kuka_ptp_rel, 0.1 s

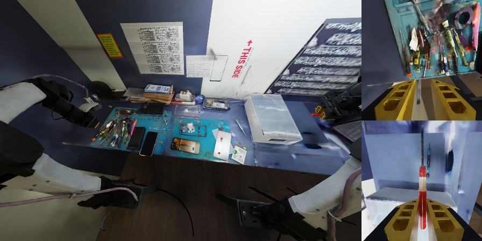R joints -31 128 128 -81 7 59, 391 -565 156, 8 -19 -98, -100 -1 -8, 9. L joints 36 106 88 -71 2 48, 288 512 118, 4 -1 -100, -20 -98 0, 24. Camera 76 5 554, 52 10 -85, 10 -99 -5

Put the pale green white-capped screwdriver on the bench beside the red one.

R: PTP_REL {A1 -0.12, A2 1.40, A3 -0.22, A4 1.74, A5 -0.01, A6 -0.20}
R: GRIP(0.0)
L: PTP_REL {A1 1.23, A2 1.44, A3 0.67, A4 0.70, A5 -0.20, A6 0.95}
L: GRIP(23.8)
